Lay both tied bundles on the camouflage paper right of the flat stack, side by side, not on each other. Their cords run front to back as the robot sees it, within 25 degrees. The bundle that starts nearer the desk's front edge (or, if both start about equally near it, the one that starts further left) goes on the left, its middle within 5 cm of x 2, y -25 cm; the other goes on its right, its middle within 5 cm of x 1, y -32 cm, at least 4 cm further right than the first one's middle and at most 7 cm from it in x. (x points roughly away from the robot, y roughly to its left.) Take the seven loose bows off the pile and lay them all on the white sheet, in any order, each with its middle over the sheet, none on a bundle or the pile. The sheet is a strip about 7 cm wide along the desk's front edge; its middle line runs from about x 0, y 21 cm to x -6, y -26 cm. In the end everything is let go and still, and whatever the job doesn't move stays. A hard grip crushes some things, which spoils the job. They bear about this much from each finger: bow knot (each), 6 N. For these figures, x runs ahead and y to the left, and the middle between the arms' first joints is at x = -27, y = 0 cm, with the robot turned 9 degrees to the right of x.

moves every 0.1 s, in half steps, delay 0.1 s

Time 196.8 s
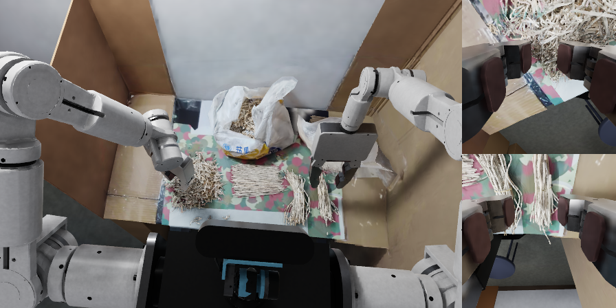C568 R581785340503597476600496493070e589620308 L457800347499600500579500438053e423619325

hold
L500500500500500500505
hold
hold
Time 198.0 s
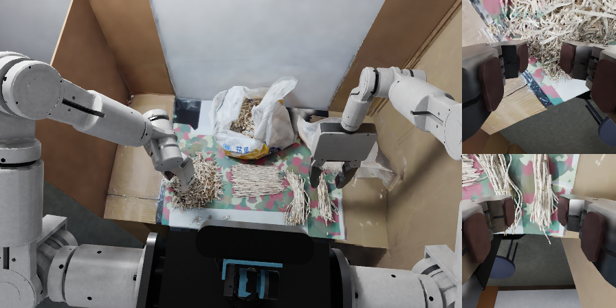C568 R581785340503597476600496493070e589620308 L457800347499600500579500438044e423619325

L500500500500500500507
hold
hold
L500500500500500500509
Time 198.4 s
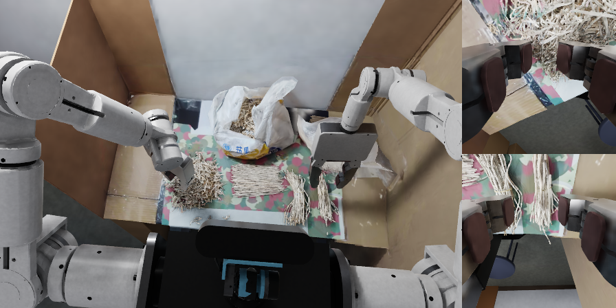C568 R581785340503597476600496493070e589620308 L457800347499600500579500438050e423619325

hold
hold
L500500500500500500506
hold
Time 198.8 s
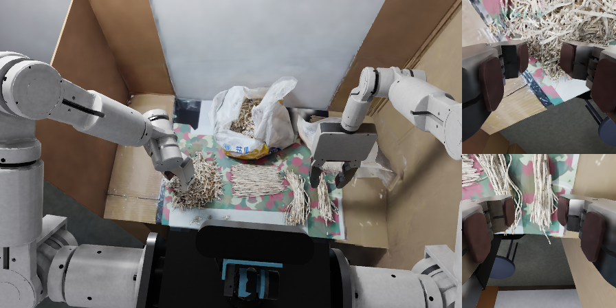C568 R581785340503597476600496493070e589620308 L457800347499600500579500438045e423619325

L500500500500500500505
hold
hold
L500500500500500500508
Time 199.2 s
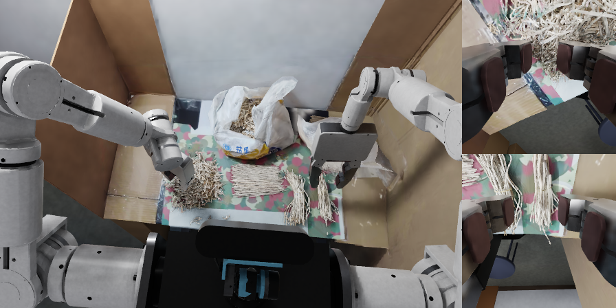C568 R581785340503597476600496493070e589620308 L457800347499600500579500438051e423619325

hold
hold
L500500500500500500508
hold
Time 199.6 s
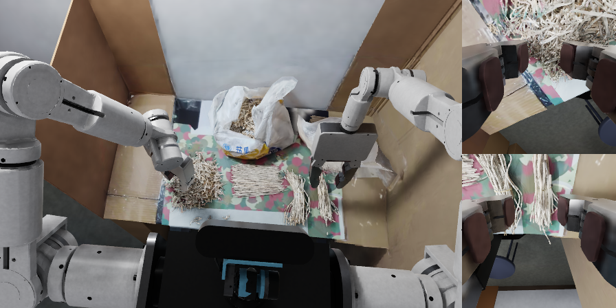C568 R581785340503597476600496493070e589620308 L457800347499600500579500438048e423619325

hold
hold
hold
L500500500500500500507
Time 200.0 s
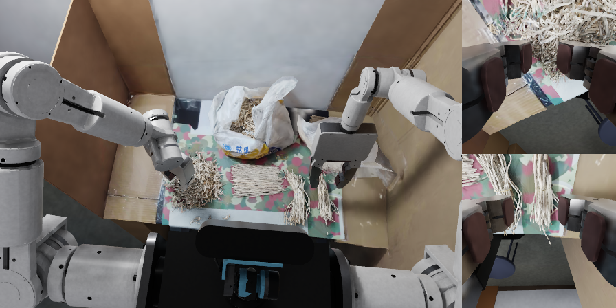C568 R581785340503597476600496493069e589620308 L457800347499600500579500438053e423619325

hold
hold
L500500500500500500510
hold
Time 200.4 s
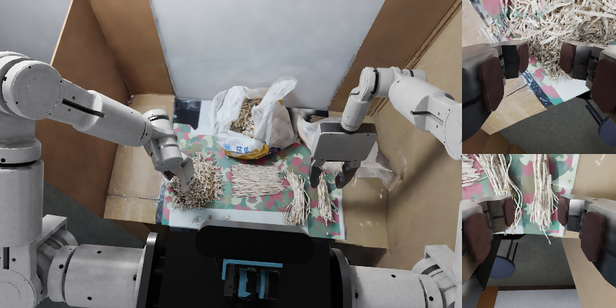C568 R581785340503597476600496493070e589620308 L457800347499600500579500438047e423619325

hold
L500500500500500500505
hold
L500500500500500500506
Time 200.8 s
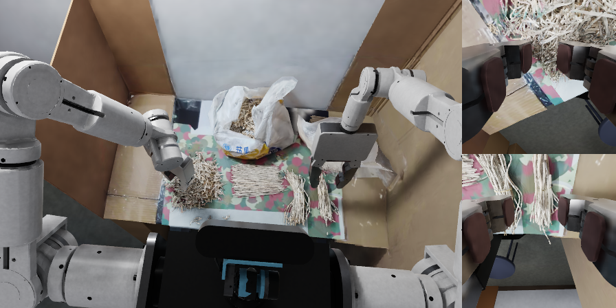C568 R581785340503597476600496493070e589620308 L457800347499600500579500438051e423619325

hold
hold
L500500500500500500509
hold
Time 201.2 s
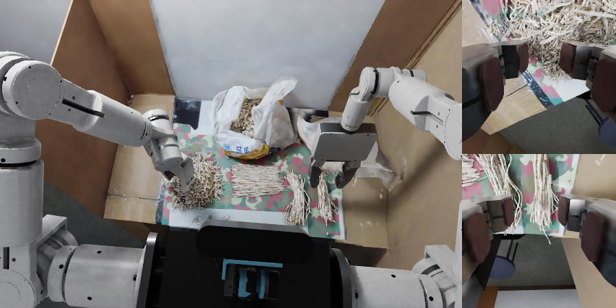C568 R581785340503597476600496493070e589620308 L457800347499600500579500438048e423619325

hold
L500500500500500500507
hold
L500500500500500500505
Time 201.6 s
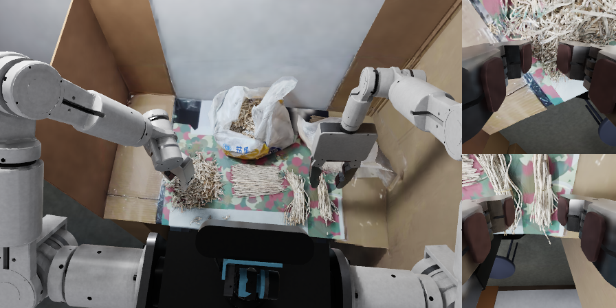C568 R581785340503597476600496493070e589620308 L457800347499600500579500438052e423619325

hold
hold
L500500500500500500507
hold
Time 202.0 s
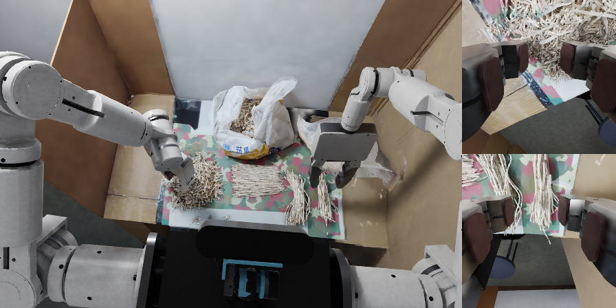C568 R581785340503597476600496493069e589620308 L457800347499600500579500438046e423619325

hold
L500500500500500500509
hold
hold
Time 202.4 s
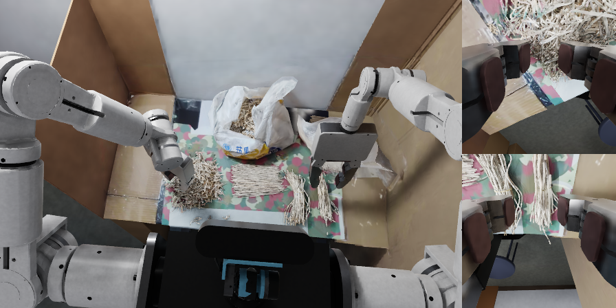C568 R581785340503597476600496493070e589620308 L457800347499600500579500438044e423619325

L500500500500500500509
hold
hold
L500500500500500500507
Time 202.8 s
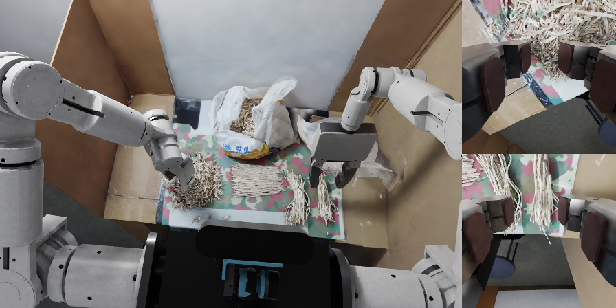C568 R581785340503597476600496493069e589620308 L457800347499600500579500438054e423619325

hold
hold
hold
hold
